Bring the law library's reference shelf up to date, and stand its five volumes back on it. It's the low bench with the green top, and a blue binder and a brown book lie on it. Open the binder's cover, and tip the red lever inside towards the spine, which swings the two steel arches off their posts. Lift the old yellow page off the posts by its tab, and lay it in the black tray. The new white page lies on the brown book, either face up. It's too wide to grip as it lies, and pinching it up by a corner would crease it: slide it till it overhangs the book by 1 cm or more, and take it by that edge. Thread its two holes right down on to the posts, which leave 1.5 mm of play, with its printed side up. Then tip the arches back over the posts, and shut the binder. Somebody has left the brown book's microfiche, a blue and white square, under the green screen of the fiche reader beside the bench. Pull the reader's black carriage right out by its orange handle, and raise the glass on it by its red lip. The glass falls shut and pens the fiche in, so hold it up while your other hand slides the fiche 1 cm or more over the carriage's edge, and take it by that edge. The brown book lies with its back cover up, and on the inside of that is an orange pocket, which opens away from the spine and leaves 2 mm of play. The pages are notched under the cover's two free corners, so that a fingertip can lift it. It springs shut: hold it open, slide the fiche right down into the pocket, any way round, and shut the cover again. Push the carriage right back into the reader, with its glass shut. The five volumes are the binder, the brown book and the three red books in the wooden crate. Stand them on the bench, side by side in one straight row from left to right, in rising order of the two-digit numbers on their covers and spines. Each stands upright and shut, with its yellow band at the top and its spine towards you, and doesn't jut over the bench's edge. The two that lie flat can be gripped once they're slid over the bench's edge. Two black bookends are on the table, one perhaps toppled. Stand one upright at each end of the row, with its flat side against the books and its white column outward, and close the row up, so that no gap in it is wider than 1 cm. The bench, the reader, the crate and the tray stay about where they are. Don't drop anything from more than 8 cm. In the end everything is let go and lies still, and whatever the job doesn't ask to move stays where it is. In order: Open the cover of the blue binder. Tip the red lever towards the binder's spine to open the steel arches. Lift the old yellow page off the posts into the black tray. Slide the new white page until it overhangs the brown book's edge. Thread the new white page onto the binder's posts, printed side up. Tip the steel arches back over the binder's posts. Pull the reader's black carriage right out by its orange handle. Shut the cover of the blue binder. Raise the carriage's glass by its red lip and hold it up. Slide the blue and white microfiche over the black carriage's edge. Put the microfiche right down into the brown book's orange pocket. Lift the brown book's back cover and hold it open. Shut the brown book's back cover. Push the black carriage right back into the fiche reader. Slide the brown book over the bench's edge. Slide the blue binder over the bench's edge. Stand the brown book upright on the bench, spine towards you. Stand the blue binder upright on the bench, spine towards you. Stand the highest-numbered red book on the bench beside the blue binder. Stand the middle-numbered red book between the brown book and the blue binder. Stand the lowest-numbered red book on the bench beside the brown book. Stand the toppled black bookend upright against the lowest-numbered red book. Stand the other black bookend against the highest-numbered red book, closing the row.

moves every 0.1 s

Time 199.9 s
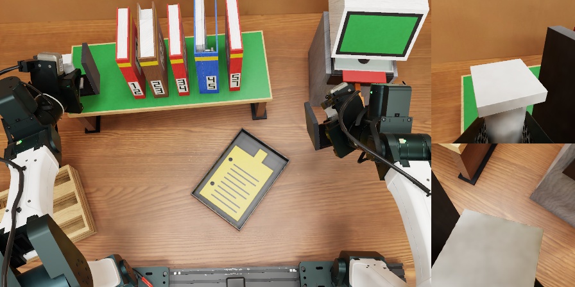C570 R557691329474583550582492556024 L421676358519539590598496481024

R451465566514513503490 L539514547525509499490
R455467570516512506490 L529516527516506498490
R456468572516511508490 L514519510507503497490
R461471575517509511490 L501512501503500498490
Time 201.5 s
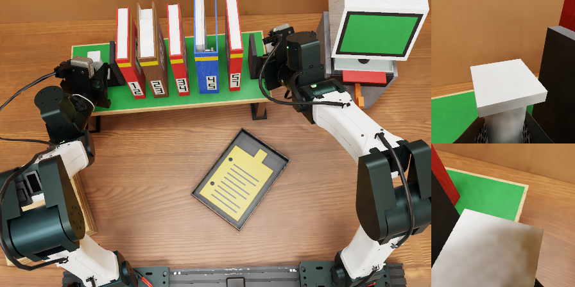C570 R529697374467562571590497544024 L430687367525523594597498474024

R500485505504501501490 L501492500
R500486505504501501490 L500492500
R500486505504501501490 L500493500
R500486504504501501490 L500493500
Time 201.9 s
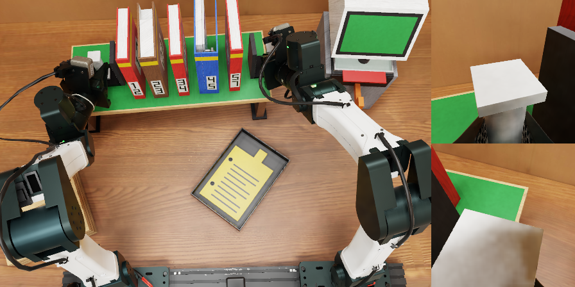C570 R529697375467562571590497544024 L430687367526522594597498474024

R500488504503501500490 L500494500
R500489503 L499497500
R500489503
R500489503
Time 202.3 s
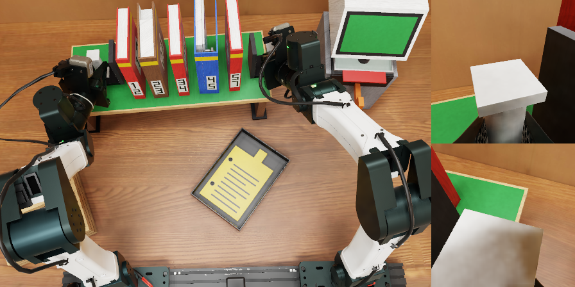C570 R529697375467561572590497544024 L430685367526522594597499474024

R499489503
R500490502
R500493501
R500495499
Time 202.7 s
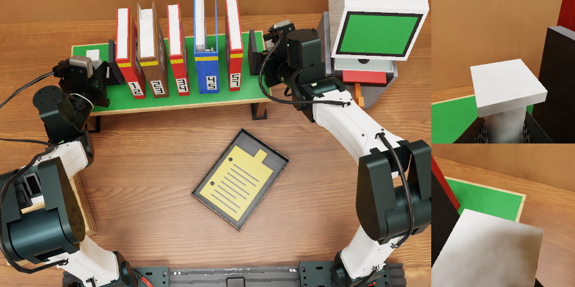C570 R529695376467560573590497544024 L430685367526522594597499474024

R499496499
R499496499
R499497499
R499498499
hold
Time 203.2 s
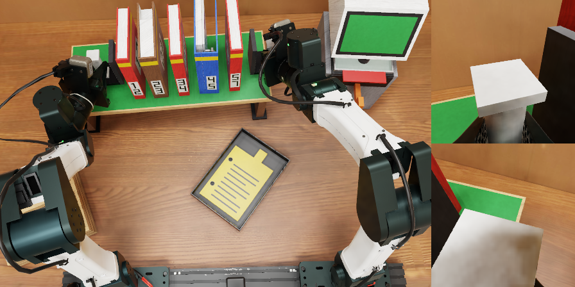C570 R529694376467560573590496544024 L430685367526522594597499474024

hold
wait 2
R493503499 L503503501499499499490
R485505497500501501490 L506505502
R481507497 L511506502499499498490
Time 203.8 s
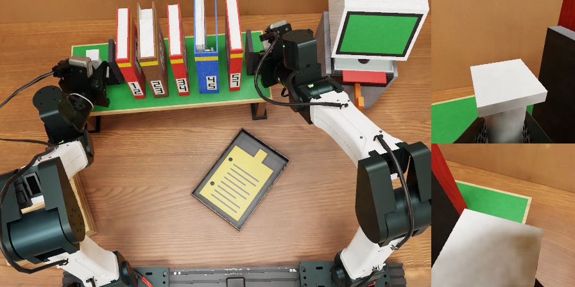C570 R525694375467559573590496544024 L430685367525521594597499474024

R483509499501501502490 L514509502499499497490
R487504504501502502490 L517511501498499497490
R490501507501502502490 L518516500497499497490
R489506505 L517512498497499498490
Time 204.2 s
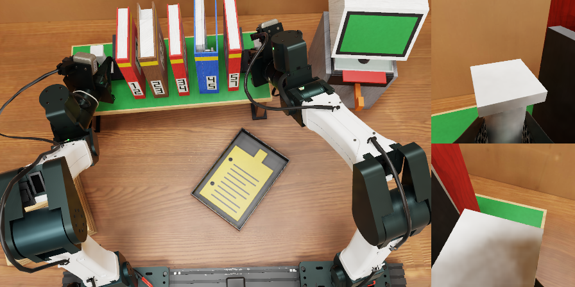C570 R521690375465555576590497543024 L434682368526517595596499474024

R488511502498501500490 L516507497498498499490
R487517500497501499490 L516508496497498499490
R487518501496501499490 L515508496498498499490
R487519501496500499490 L516507496
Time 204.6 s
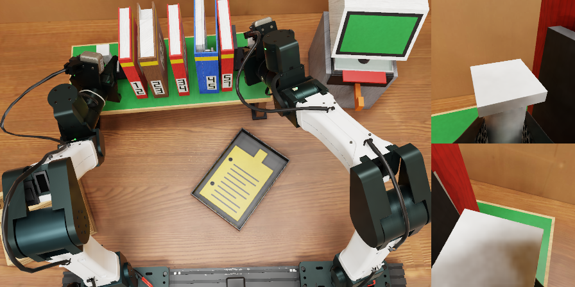C570 R517688375466554577590497543024 L437682369525517595597499475024

R487521502496500499490 L517508496
R486522502496500499490 L518509496497500499490
R483523501496499499490 L519508496497500499490
R481524500495499500490 L519508496
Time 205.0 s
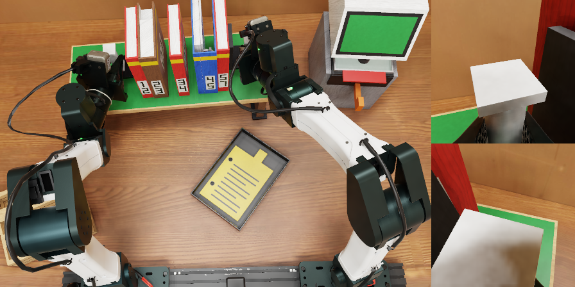C570 R515688375468554578591496541024 L440682369524516596597499476024

R480524499495498500490 L519508496
R479525499495498500490 L521515496496501499490
R478525498495498500490 L524522496494502498490
R479526498495497500490 L526522495494503498490
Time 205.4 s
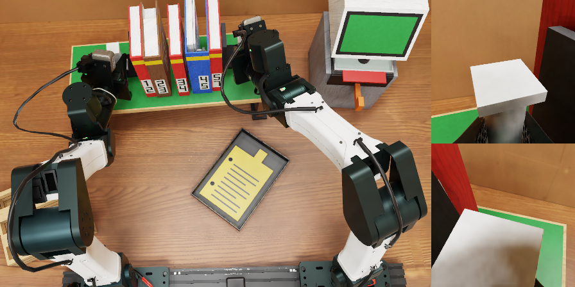C570 R511687375468553579592496540024 L442682370522517596597499478024

R479526497495497499490 L526522495494503498490
R482534495493496498490 L523524494494504500490
R485541493493495497490 L520526494494504501490
R487541493492495497490 L515527494494504501490
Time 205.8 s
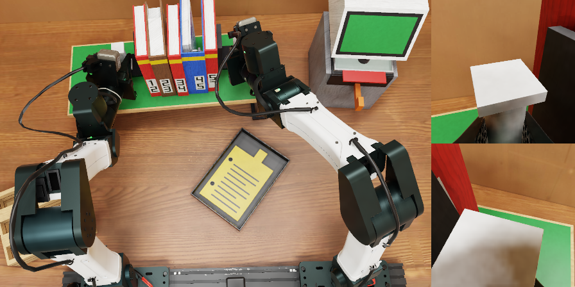C570 R509688375468553579591495540024 L445683370522517596598499478024

R488541493492494497490 L512528494494503501490
R495540496493496497490 L512528494494504501490
R503540499493497497490 L513529494493504501490
R503540499493497497490 L513529494493504501490
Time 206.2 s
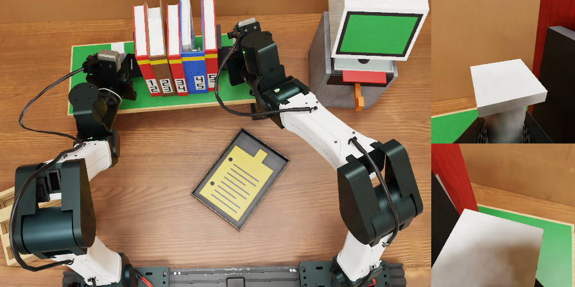C570 R509688375468553578591495540024 L445682370522516596597500478024

R502540498493497497490 L513529494493504501490
R502540498493497497490 L513529494493504501490
R502540498493497497490 L513528494493504501490
R502539497493497497490 L512525495494503500490
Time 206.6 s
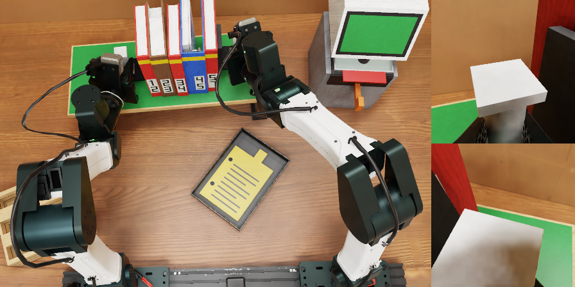C570 R509688375468553578591496540024 L445686369523519596597500477024

R502539497493497497490 L510515497496503500490
R502536495493498496490 L507507499498502500490
R501525496495499497490 L506503499
R501510499 L506503499
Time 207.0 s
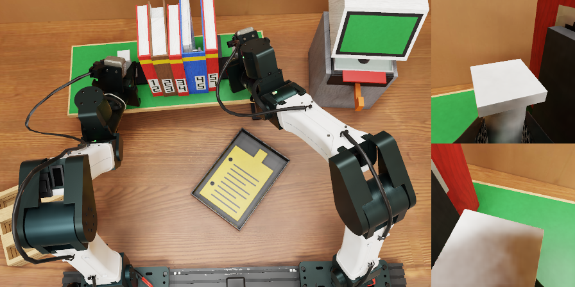C570 R509698374467559574590496543024 L446689369523521595597499476024

R502502500 L505502499
R501502500 L504502499
L504502500
L504502499
L504502499
R501502500 L504502499
L503501500
L502501500
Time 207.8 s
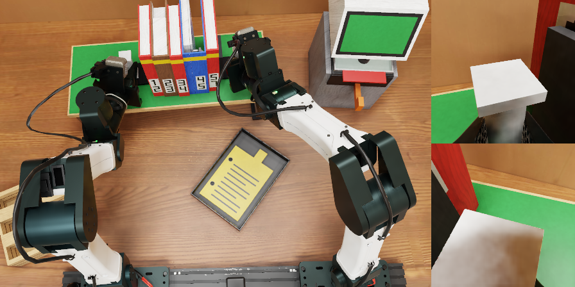C570 R510698375468559574590496543024 L447689369523522595597499476024

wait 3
R501501500499500500519 L502500500500501500519
R500501500499500500519 L502500500500501500519
R500501500499500500516 L501500500500501500516
L492500501
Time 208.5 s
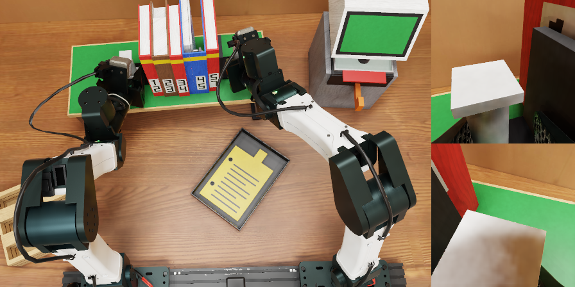C570 R510698375468559574590496543041 L449689368526522594596499473042

L492500501
L493500501
L493500501
L493500501
R502493490 L491498489
R504486481501500499500 L489495478500499500500
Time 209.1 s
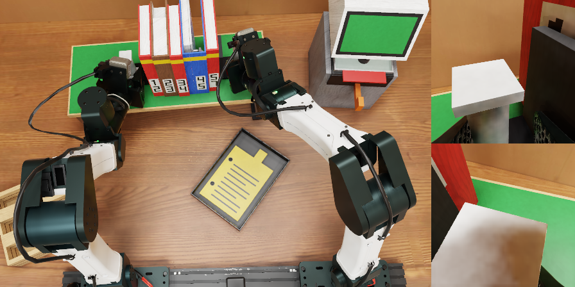C570 R510698374468560574590496543041 L449689368527522594596499472042

R508478473 L491492467500501500500
R508468467503499501500 L493485463502502500500
R517462464504500502500 L487481459
R526466461503500503500 L477481456
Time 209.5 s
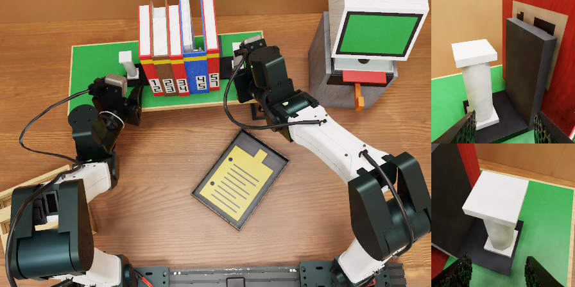C570 R513694366468560573590496544041 L450688357533522592594498466042

R528476459501500502500 L467482458501494501500
R526482460 L464484462501492501500
R518487471 L469487475502492502500
R511489482502500500500 L476490485502492502500
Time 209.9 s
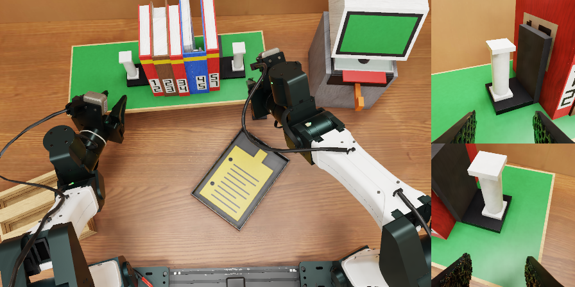C570 R521687354468560573590496543041 L441683344531521592595498468042

R506493490 L483495493500493501500
R505496492 L485497495500493501500
R504496493 L486497497501493501500
R504495494 L486497498501493501500
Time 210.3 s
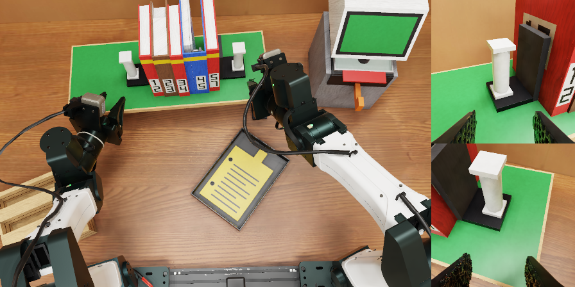C570 R521687353468560573590496543041 L441683343532522592595498468042

R503495494 L486497498501493501500
R503495494 L485498498501492502500
R503495495 L488498498501493502500
R502498497 L491498499500494501500
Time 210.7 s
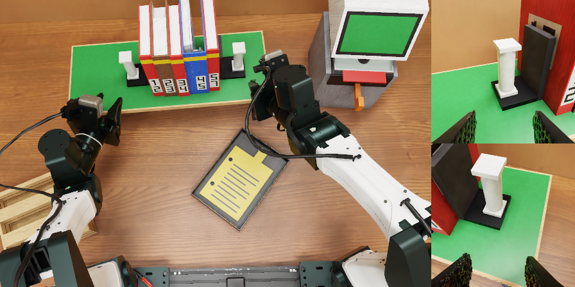C570 R522686352467559574590496543041 L439682342530522593595498470042

L493499500500496501500
L496500500
L498502500
hold
